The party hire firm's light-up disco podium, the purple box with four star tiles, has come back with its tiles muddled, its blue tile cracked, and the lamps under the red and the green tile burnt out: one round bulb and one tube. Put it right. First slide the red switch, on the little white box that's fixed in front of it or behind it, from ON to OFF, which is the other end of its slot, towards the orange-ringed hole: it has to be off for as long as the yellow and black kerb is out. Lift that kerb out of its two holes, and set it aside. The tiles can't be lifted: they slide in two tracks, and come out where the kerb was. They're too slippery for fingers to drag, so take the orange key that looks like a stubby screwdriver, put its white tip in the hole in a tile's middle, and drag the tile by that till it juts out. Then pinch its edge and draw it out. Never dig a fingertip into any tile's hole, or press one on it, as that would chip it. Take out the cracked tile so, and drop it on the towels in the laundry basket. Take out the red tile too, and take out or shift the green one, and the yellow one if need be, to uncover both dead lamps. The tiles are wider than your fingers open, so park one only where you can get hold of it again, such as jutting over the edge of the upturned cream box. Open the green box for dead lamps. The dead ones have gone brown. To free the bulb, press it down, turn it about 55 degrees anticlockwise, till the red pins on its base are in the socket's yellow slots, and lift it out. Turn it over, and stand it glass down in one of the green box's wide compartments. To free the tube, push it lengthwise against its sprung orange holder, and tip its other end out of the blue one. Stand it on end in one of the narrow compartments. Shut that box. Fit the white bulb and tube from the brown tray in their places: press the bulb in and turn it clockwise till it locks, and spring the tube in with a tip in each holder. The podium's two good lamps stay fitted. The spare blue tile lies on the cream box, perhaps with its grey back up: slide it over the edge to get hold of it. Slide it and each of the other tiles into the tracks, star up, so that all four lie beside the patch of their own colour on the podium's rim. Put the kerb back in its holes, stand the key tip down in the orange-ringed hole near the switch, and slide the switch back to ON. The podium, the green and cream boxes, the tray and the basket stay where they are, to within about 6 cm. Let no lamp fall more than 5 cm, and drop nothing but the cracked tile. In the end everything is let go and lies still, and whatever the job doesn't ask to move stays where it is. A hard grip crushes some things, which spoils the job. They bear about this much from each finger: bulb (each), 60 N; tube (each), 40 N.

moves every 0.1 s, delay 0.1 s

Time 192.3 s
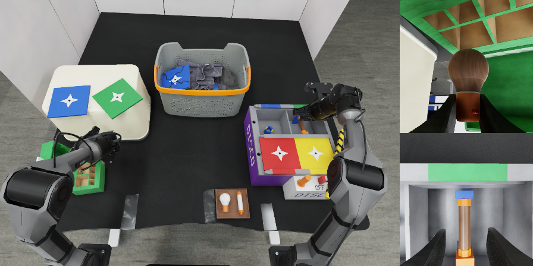C560 R602681375501596530600499499037 L392687341428567521471498404019

R499504501 L499505500
R498508502498501501500 L498510500
R498519504497500501500 L498518499501500499490
R497526504495500502500 L499522499
R496523503496500501500 L500520498
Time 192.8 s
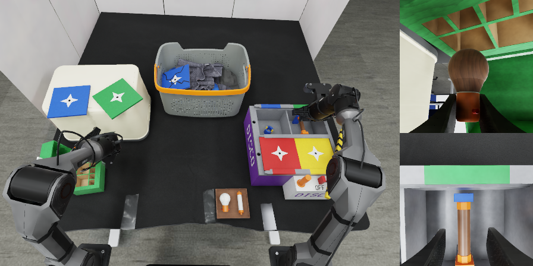C560 R602684376501596528600500498037 L392690341428566521470497405019

R496519504 L501518498
R497515504 L501516498
R497514504 L501516498
R496514502499500501500 L501514498
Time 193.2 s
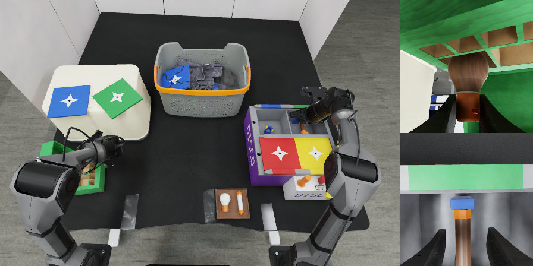C560 R603690378501596526600500498037 L392694341428566521470498405019

R496512500 L501513499
R495509499 L501513499
R495507498 L501513498
R495506498 L501514498
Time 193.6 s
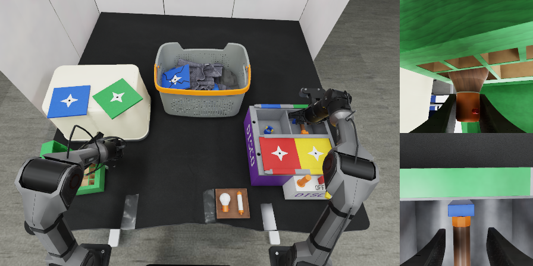C560 R603693378501596526600500498037 L391697341428566521471498404019

R495505498 L501511498
R495505498 L501509498
R495504498 L501507498
R495504498 L501506498
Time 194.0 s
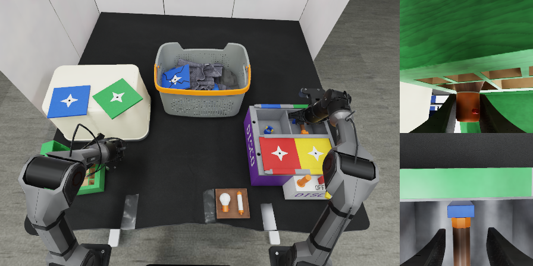C560 R603693378501596526600500498037 L391700341428566521471498404019

R496503498 L501505498
R497502498499500501493 L501505498
R498501499499500501493 L501504498
R499501500499500500486 L500504498
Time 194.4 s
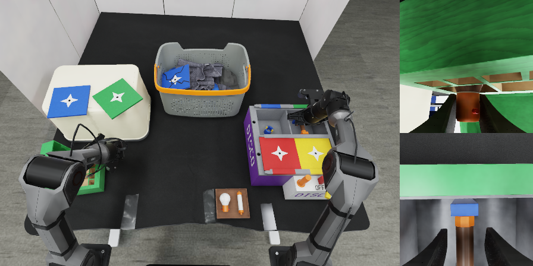C560 R602694378500597525600500498032 L392700341428566521470498405019

R499500500499500500486 L500502498
R499499500500500500486
R500498500500500500489
R501498500500500500491
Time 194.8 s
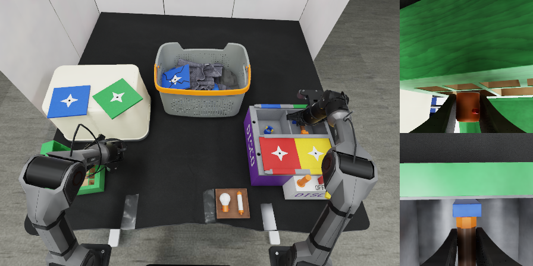C560 R602695378500597525600501498015 L392701341429567521470499405019

R501497500500500500494
R501498500500500500495
R501498500
hold
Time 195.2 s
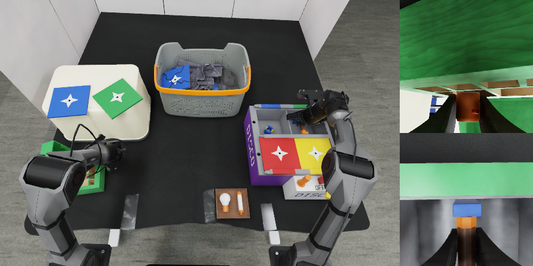C560 R602695378500597524600501498015 L392701341429567521470499405019

hold
hold
R502498496 L500500500500500500515
R503498493 L500500500500500500515
R502499490 L500500500500500500510
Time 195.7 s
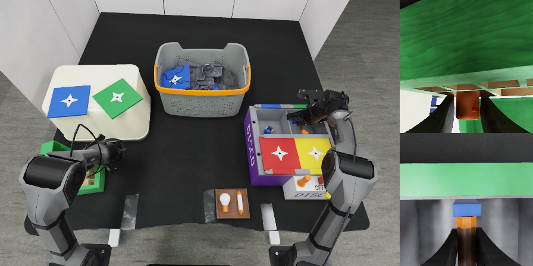C560 R602694378500597525600501498015 L392701341429567521470499405028

R501500488
R501499491
R501500493
R501500494 L502494500
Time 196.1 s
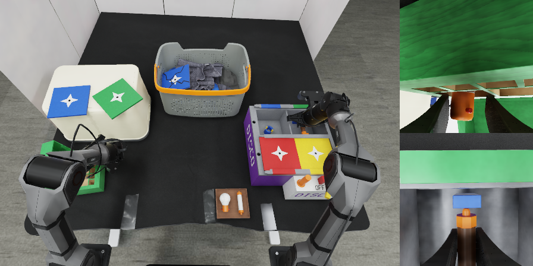C560 R602694376500597526600500498015 L392701341429567521470498405033

R501500494 L504489500
R501499494502500500490 L508481499
R501497495504500500490 L511475497
R501495497509500501490 L509479497
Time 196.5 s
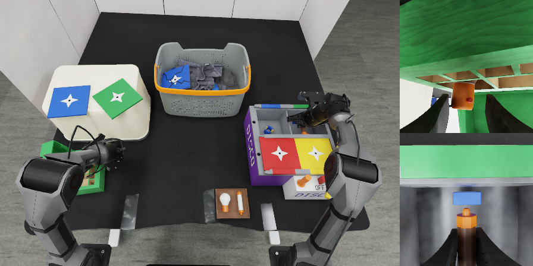C560 R602694376500596527600500498015 L393698340429567522470499405033

R501493498513500501490 L505486498
R501492498515500501490 L502493499
R501492498515500501490 L501495500
R501494498511500500490 L501495501
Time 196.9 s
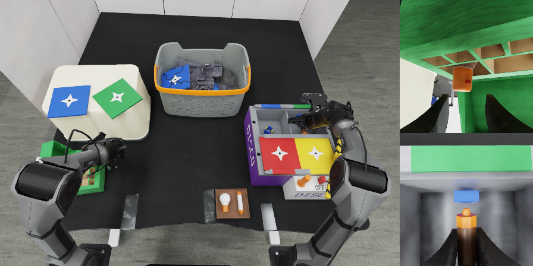C560 R602692376500591541600501498015 L395695340429567521470499405033

R501496498507500500490 L501495501
R501498498 L500496501
R501499497 L500497501
R501500497 L500498500
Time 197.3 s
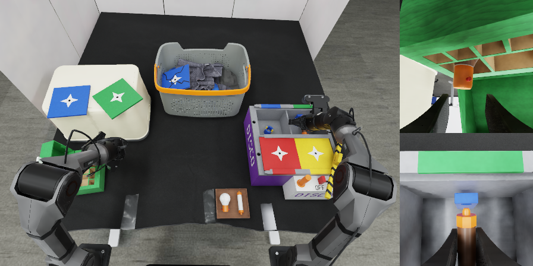C560 R602691376500588548600501498014 L395694340429567521470499405033

R501500496
R501500497
R501500497
R501500497
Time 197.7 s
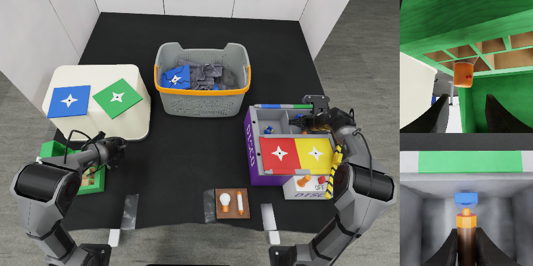C560 R602691376500587549600501498014 L395693340429567521470499404033

R501500498
hold
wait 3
R499498503 L501496497504497497500
R498497507501499500490 L503492493508494494500
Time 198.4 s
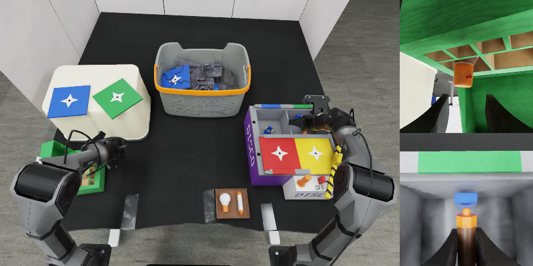C560 R602690376500587549600501498014 L395693340429567521471499404033

R497494512503499500490 L507489488517486488500
R497491517504499500490 L510490482523479483500
R497485516504500500490 L514493482528474478500
R497479514505500500490 L516494483530472476500
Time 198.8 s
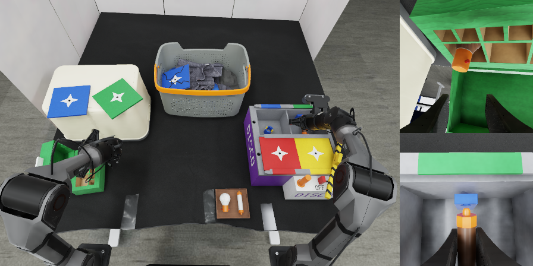C560 R602690377499588548600502499015 L397688337434571523488520403033

R497480513505500500490 L518495487530471475500
R497480514506500499490 L520496490529470475500
R497479514506500499490 L522496493528469474500
R497479514506501499490 L523495495528469473500
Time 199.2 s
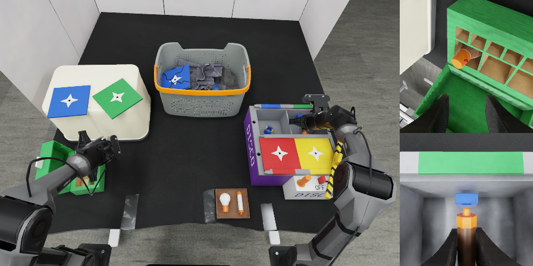C560 R602690376498589547600502499015 L404685333446579529527548417033

R488465510509502501490 L523494497527468472500
R479451506512502503490 L524493499526468471500
R456445508513504510490 L525493501525467471500
R432446512512506518490 L526492503524467470500
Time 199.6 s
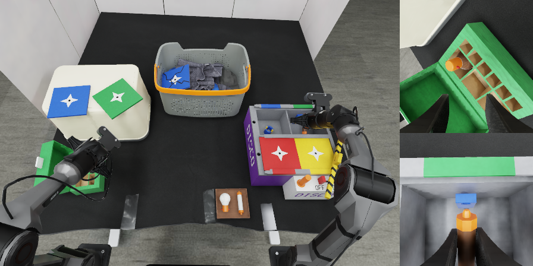C560 R601684376499587550600503497015 L411681332460585535568553449033

R414462515508507525490 L526491504523466469500
R413481516503507527490 L526490505522466469500
R414490514499507528490 L526490506520466468500
R413492513497507528490 L526490507518466467500
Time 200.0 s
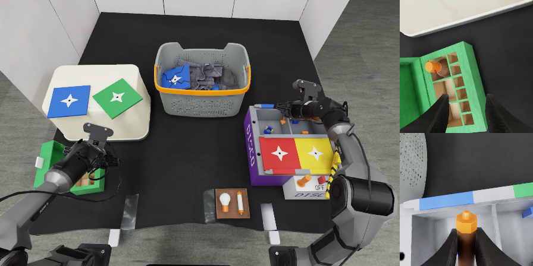C560 R576672379483581556596527491015 L419677332474587543594533492033

R412496510494507527490 L526489508516466466500
R412501507492507527490 L527488509515465465500
R412506503489507526490 L525487510513465465500
R412508501487507525490 L525487511512464465500
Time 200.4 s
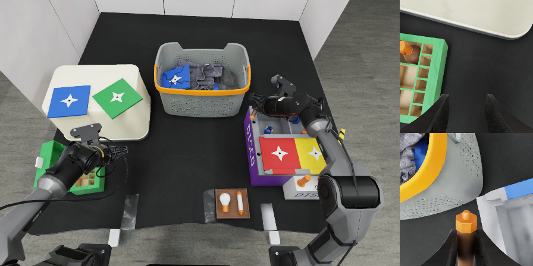C560 R548670380464577553583552481015 L428674333488587547595497531033

R413509497486506524490 L524487512510464465500
R413509493484506524490 L523486513509464464500
R413510489483506523490 L523487513507465464500
R413510486482506521490 L522488513506465464500
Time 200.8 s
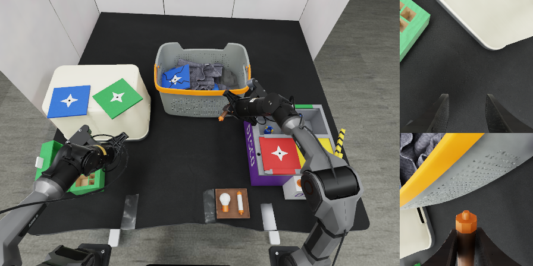C560 R521672378448573543566567466015 L435671335500586550567463564033

R414511482481505520490 L520490513504464464500
R415512479480505519490 L518492513502463464500
R416513475479505518490 L517496513499464465500
R417513472478505516490 L515500512496465466500
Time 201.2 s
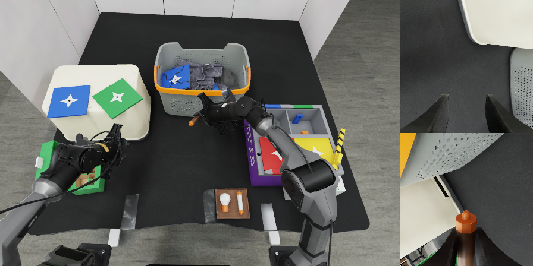C560 R495675371434568531549570448015 L442668337512584553519446582033

R418512468477504515490 L511506511495472474500
R419512466477504514490 L507510510495478481500
R421513463477504513490 L502508508497487489500
R422514461477504513490 L500505507500493494500
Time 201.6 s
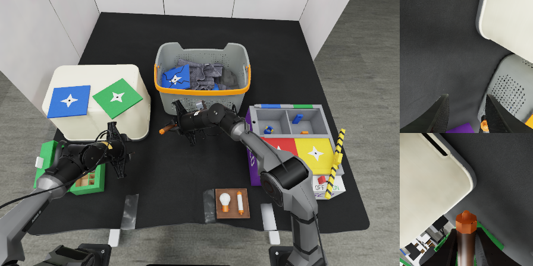C560 R470678361425563518535562430015 L446670338519584551480452586033

R433517465479503510490 L499503505501496498500
R443520470482502507490 L497503505
R464518482488502504490 L496503504
R479515490493502502490 L496504504
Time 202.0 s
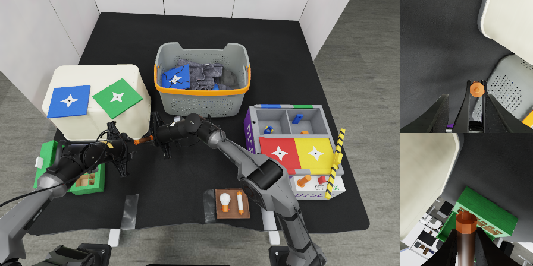C560 R450682351419558507528549418015 L446670339520583552475453585033

R487509496497502501490 L498503503
R490506499 L498502502
R490505499 L498501501
R490505499
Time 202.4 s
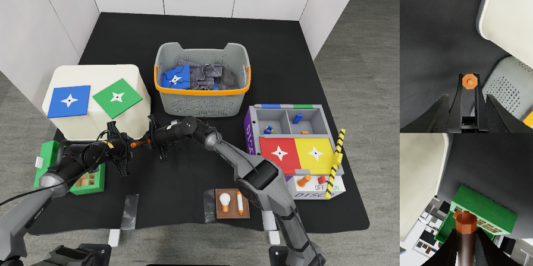C560 R449684349418558505527546415015 L446670340520583552474453584033

R490506499
R490506499
R492505498
R495502500
